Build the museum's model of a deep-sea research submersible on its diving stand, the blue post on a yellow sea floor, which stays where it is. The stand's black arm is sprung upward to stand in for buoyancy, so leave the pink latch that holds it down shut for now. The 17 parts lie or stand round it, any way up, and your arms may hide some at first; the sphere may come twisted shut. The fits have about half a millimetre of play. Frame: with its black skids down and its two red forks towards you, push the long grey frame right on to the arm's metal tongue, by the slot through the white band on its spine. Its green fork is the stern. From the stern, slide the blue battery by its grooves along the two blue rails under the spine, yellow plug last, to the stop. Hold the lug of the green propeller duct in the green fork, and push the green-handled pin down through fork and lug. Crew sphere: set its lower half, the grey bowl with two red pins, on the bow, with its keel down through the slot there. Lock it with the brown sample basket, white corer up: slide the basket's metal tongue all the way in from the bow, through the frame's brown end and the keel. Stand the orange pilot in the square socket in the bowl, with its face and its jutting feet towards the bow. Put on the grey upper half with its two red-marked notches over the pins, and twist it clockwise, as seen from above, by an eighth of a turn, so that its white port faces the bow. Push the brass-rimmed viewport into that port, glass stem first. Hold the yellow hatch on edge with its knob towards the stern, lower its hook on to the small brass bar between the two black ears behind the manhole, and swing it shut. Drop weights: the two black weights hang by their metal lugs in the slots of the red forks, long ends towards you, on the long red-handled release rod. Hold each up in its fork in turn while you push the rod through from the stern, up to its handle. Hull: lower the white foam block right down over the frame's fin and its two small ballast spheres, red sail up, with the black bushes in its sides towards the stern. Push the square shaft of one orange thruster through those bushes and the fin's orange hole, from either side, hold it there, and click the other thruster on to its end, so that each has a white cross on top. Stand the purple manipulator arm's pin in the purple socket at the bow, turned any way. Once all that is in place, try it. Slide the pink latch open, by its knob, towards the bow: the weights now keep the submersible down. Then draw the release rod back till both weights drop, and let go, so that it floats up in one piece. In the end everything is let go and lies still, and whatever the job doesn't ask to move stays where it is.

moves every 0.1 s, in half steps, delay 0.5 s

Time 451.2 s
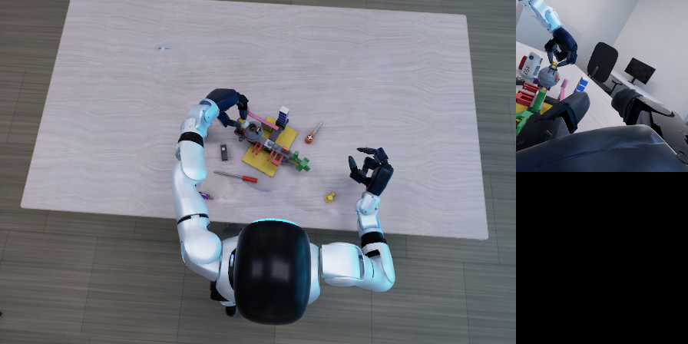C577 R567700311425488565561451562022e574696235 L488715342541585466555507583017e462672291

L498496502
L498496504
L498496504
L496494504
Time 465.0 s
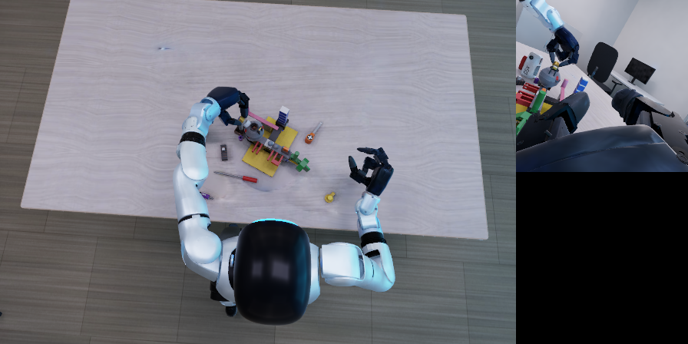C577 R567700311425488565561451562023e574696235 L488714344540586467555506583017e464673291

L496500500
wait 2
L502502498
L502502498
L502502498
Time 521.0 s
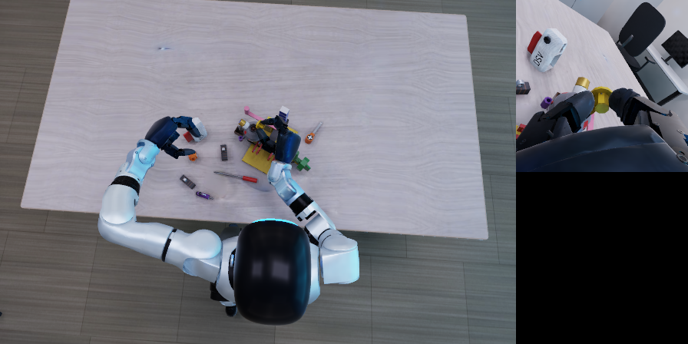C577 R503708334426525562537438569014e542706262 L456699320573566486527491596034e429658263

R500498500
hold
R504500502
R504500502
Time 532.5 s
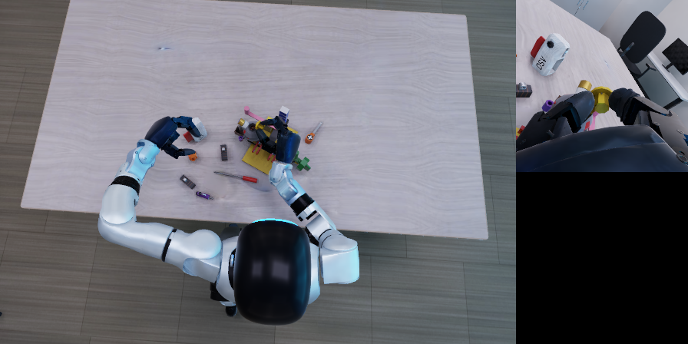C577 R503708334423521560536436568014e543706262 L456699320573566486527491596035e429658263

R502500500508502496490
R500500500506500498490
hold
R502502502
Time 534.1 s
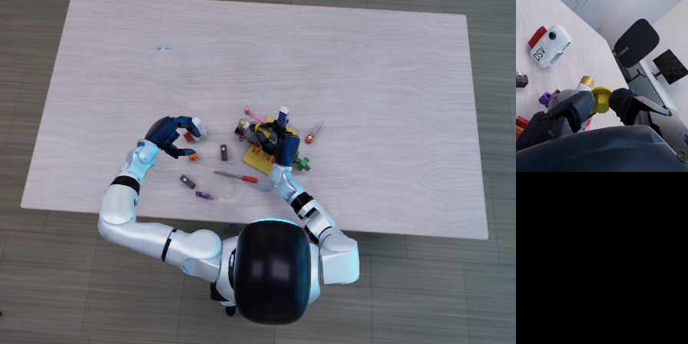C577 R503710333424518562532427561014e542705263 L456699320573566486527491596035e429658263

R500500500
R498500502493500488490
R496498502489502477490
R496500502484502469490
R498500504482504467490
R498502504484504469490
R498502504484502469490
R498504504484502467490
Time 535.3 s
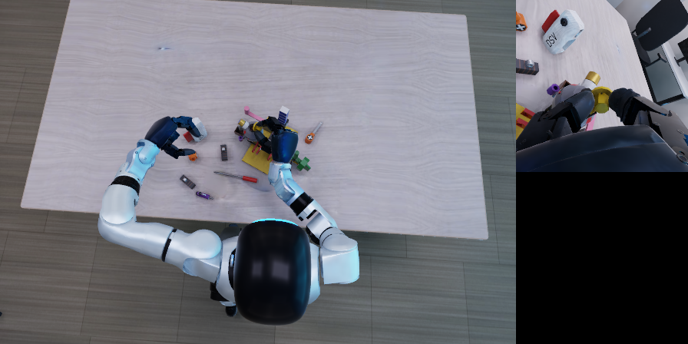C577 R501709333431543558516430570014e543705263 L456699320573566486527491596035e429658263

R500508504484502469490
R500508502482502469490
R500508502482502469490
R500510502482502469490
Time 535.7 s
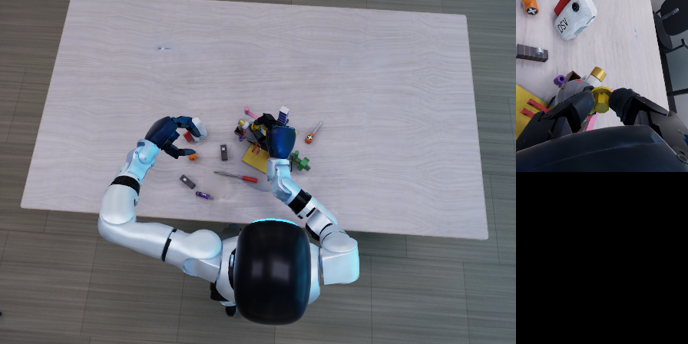C577 R500709334441560554503435576014e543703266 L456699320573566486527491596035e429658263

R500510504484502469490
R502510504484502469490
R502512504482504467490
R504514504482504467490
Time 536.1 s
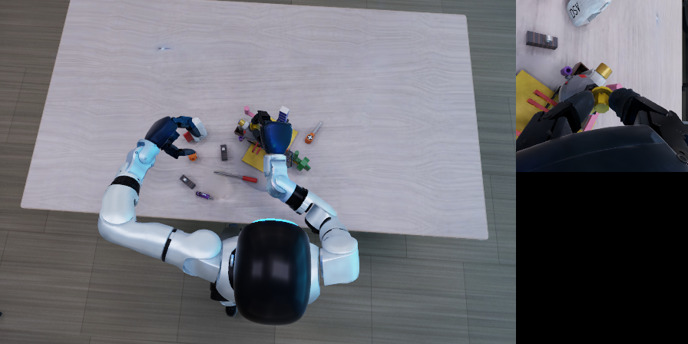C577 R499710335453574547492443582014e541700271 L456699320573566486527491596035e429658263

R504512504484504469490
R506514504484504469490
R506514504482504469490
R508514504482504469490
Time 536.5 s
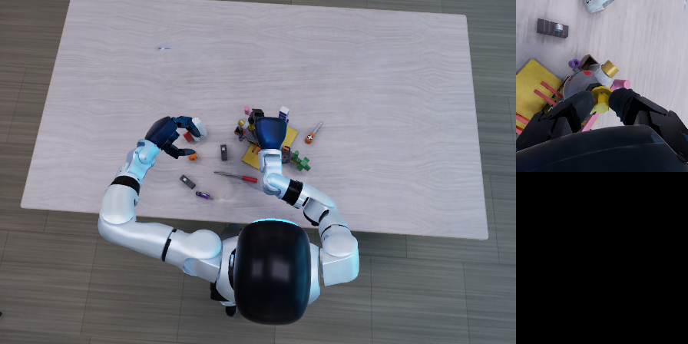C577 R498710335467585540482452586014e539696276 L456699320573566486527491596035e429658263

R508514504482504469490
R508514504482504469490
R506514504482504469490
R508514504482504469490
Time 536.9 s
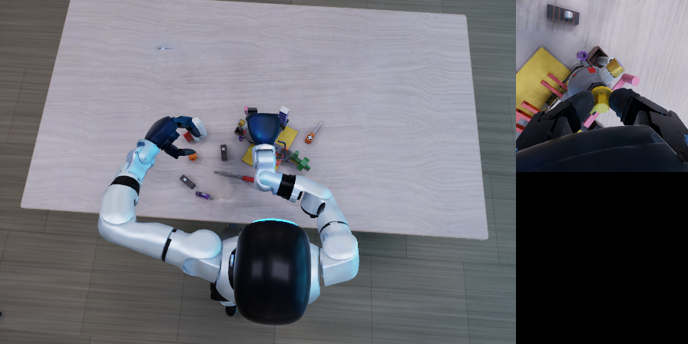C577 R497711335483593533475464590014e536691280 L456699320573566486527491596035e429658263

R508514504482506467490
R510516503480506467490
R512516505480506469490
R512512503485504479490
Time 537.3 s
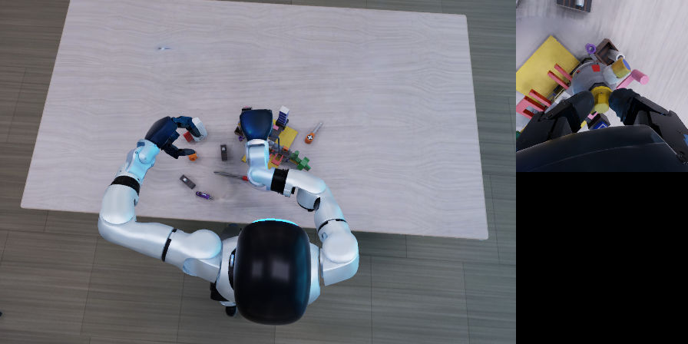C577 R496712336500597524469477592013e532685283 L456699320573566486527491596035e429658263

R512510503491504490490
R508508500494502496490
R500500500500500500490
hold
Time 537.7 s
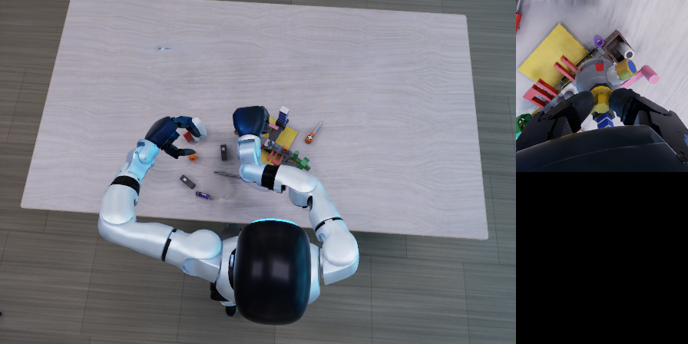C577 R496713336518597516467491594013e526681284 L456699320573566486527491596035e429658263

R502498502
R504500502
R504500502
R504500502498502500517
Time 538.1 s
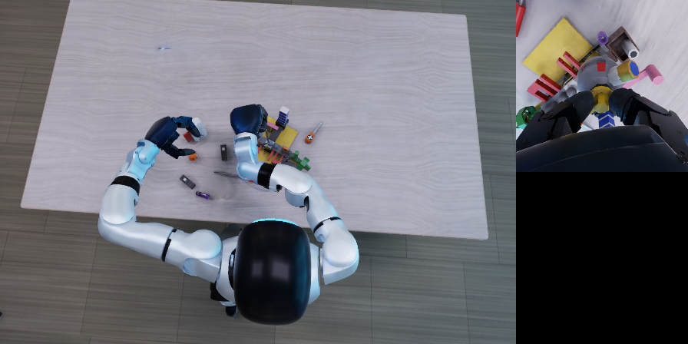C577 R496713336522596514466494594013e524680284 L456699320573566486527491596035e429658263

R504500502498502500517
R504500504500502500513
R504498504500502500508
R506498506502502500507
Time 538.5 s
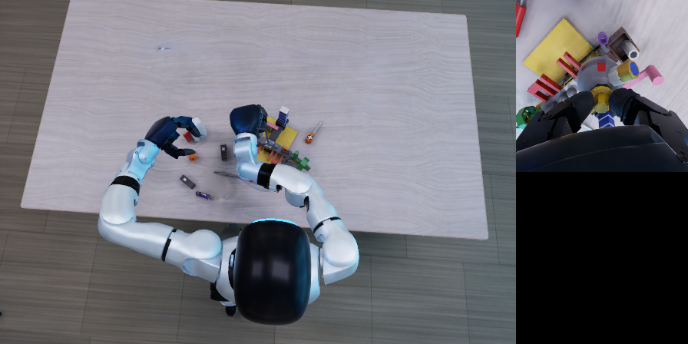C577 R495713336522596514466494594013e524680284 L456699320573566486527491596035e429658263

R506496506502502500506
R504496506502502500506
R504494506502502500505
R506496508502504500505
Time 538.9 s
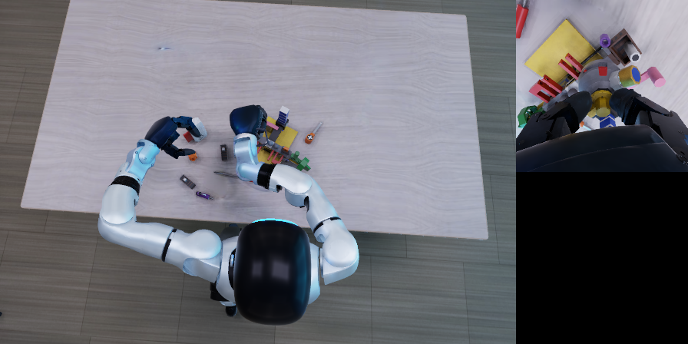C577 R495714335522597513466495594018e524680283 L456699320573566486527491596035e429658263

R506496508502502500505
R508494508502504500505
R504494506502502500505
R506494508502502500505
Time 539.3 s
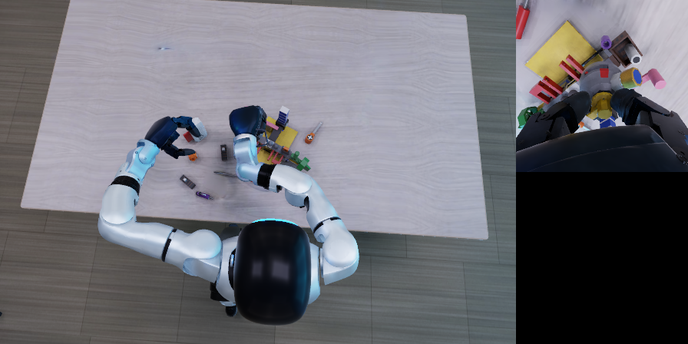C577 R495714335522597513465495594020e524680283 L456699320573566486527491596035e429658263

R504494508
R504494508
R506494508
R506494508
R506494508
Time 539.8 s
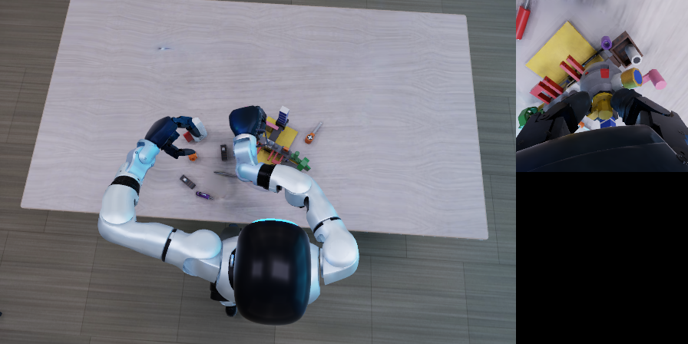C577 R495714335522597513465496593020e524680283 L456699320573566486527491596035e429658263

R506494508
R506494508
R506494508
R504494506
R502496504
R502496504
R502496504
R502496504
R500496504
R500496504
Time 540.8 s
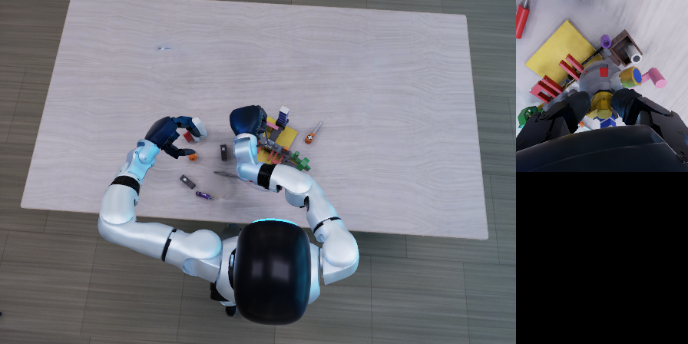C577 R495714335522597513466495594020e524680283 L456699320573566486527491596035e429658263

R500496504
R498496502
R498496502
R498496502
R498496502
Re495472510
R498496502e487444515
R504504498e477428513
R513522489492506498500
R514520491492508498500
R510514493494506498500
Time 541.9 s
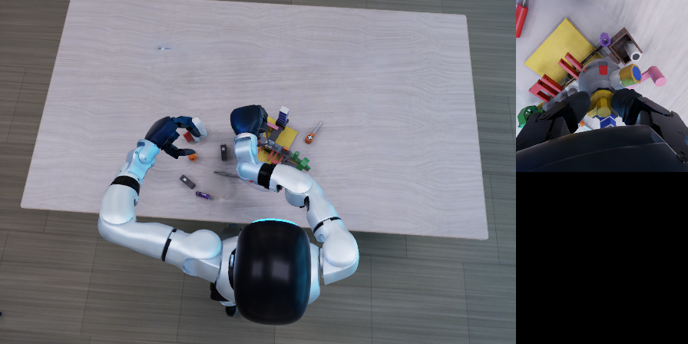C577 R495713336522596515465493593020e524677284 L456699320573566486527491596035e429658263

R506502502
R506500504
R504498504
hold
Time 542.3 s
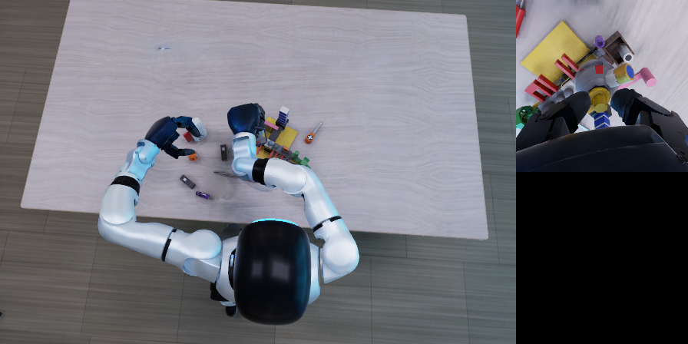C577 R494713335521597514464494593020e521670286 L456699320573566486527491596035e429658263

R504500502
R504500502
R504500502
R504500502
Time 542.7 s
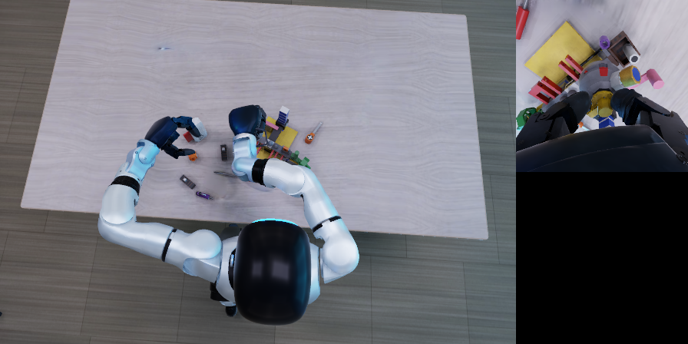C577 R495713335522597513465495593020e521670285 L456699320573566486527491596035e429658263

hold
hold
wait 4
R494482498
R490466497
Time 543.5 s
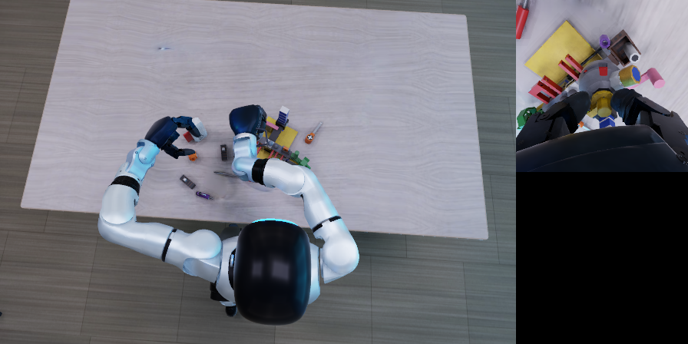C577 R495714335522597513466495594020e521669285 L456699320573566486527491596035e429658263

R481480479494498508500
R480508461485496517500
R477534447481496525505
R474548437480496529505
R477544445484498527505
R477538445486502531506
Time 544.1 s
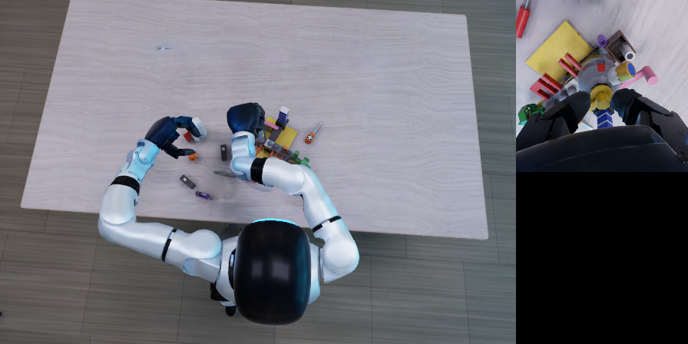C577 R493709335521597513464495593020e521668286 L456699320573566486527491596035e429658263

R477538441486504535506
R481530453490504529506
R481520457492508531506
R483520453492514535506
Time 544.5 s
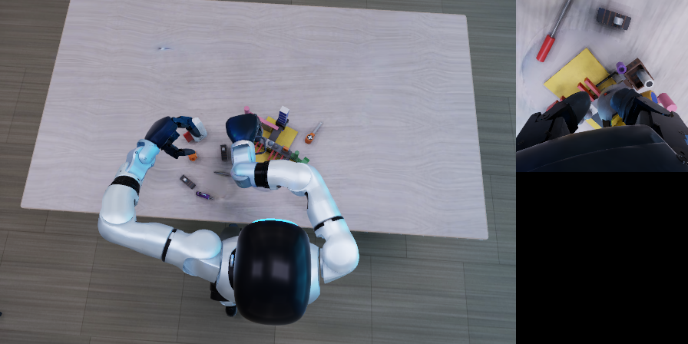C577 R490717325507600503463500593021e525672286 L456699320573566486527491596035e429658263

R489524449492520539507
R495516454494524538506
R506508466498530536507
R514508473500534532506
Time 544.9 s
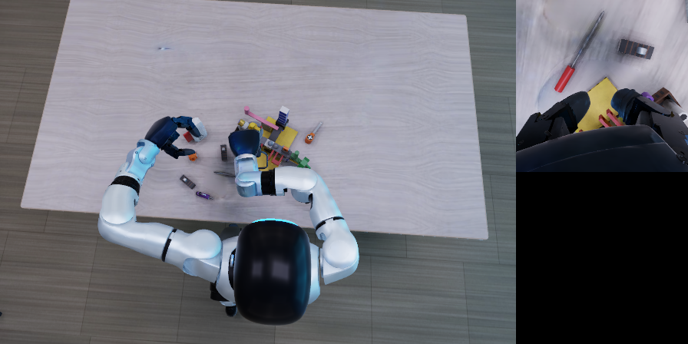C577 R487723317491599495466502594022e528681284 L456699320573566486527491596035e429658263

R523510479502538528506
R533514478501540524505
R535518478499536518505
R529516482499530514505
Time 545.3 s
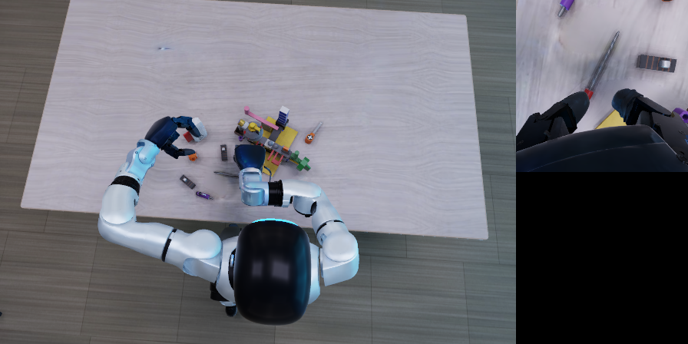C577 R488730307471595491480503598024e532692278 L456699320573566486527491596035e429658263

R523512489501524510505
R518510491501518510505
R512510495502514508505
R504510496502508506505
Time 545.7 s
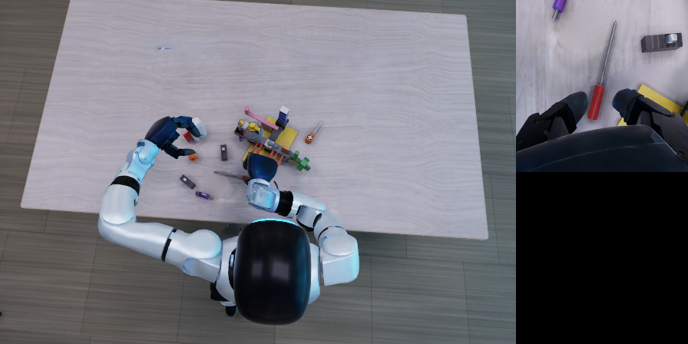C577 R494734304459591500503501600025e536700270 L456699320573566486527491596035e429658263

R500512496502506504505
R500514494500506504505
R500514492500506504505
R498514492500504504500
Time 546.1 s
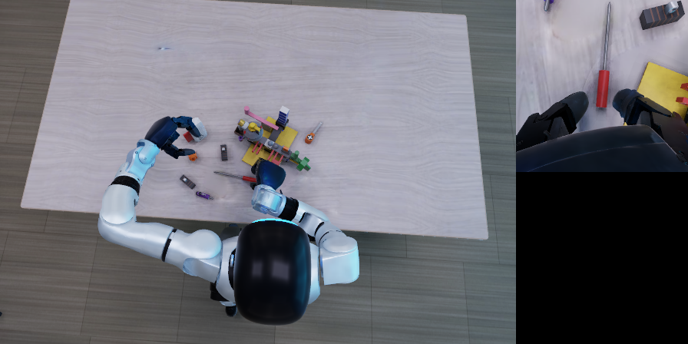C577 R498737302456590505515502599025e537704265 L456699320573566486527491596035e429658263

R496508492
R496502492
R495500490
R494498492
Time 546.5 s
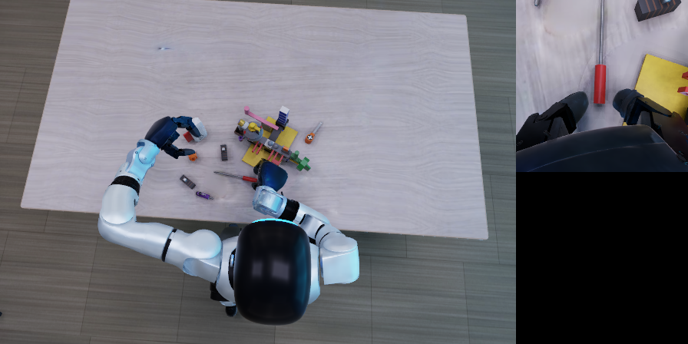C577 R499739302456590507519501598025e538704263 L456699320573566486527491596035e429658263

R494498492
R494498492
R494498492
R494498492
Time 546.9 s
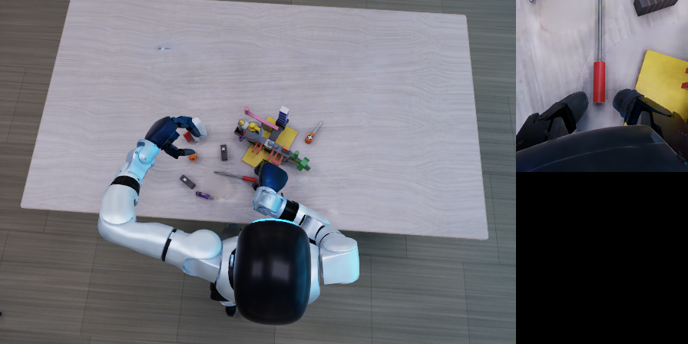C577 R500741302456590508520501598025e538705263 L456699320573566486527491596035e429658263

R494498492
R494496494
R496496496
R498498498
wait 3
R494510496
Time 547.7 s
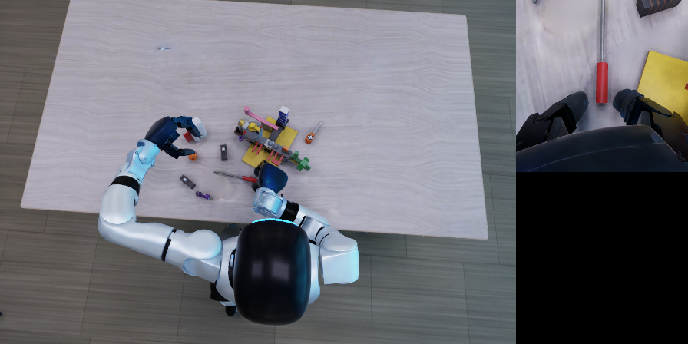C577 R499740302455589508520501598025e538705262 L456699320573566486527491596035e429658263

R490516497
R488520499
R492516498
R492514500
R492514500
R490514501
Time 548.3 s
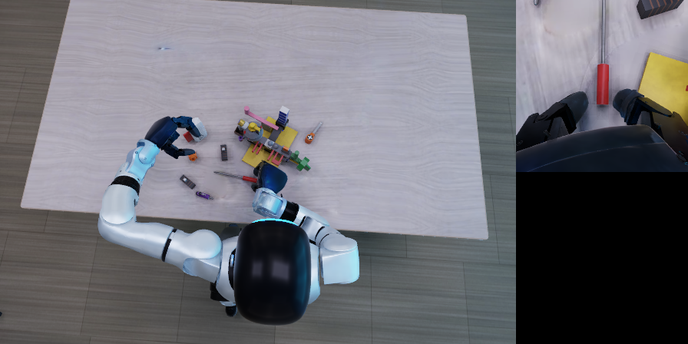C577 R498741301455589508520501598025e538705262 L456699320573566486527491596035e429658263

R490510503
R492510504
R494506504
R494502502
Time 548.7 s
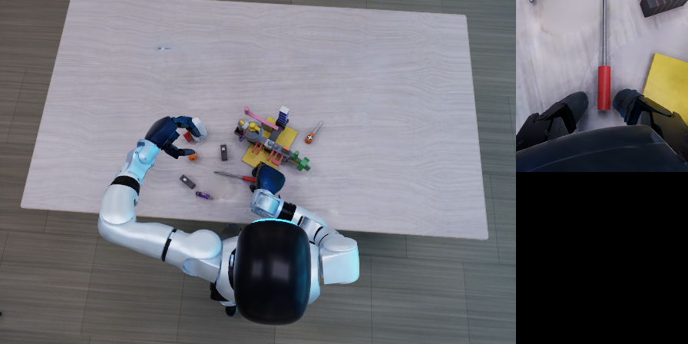C577 R497744301455589508520501598025e536705262 L456699320573566486527491596035e429658263

R498504498
R498504498
R498504498
R498504498
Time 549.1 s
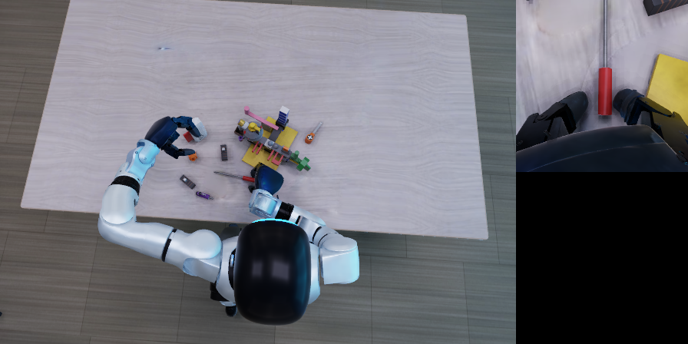C577 R496746302455589509520501598026e535705262 L456699320573566486527491596035e429658263

R498504498
R498504498
R498504498496500502471
R498504498496500502471
R500502498498500502481
R500500498498500500490
R500500500498500500490
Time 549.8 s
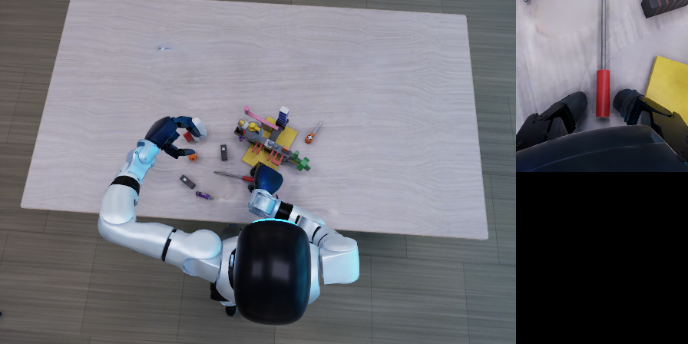C577 R496746302455589509520500598026e535705262 L456699320573566486527491596035e429658263

R500502498498500500490
hold
hold
R498484498
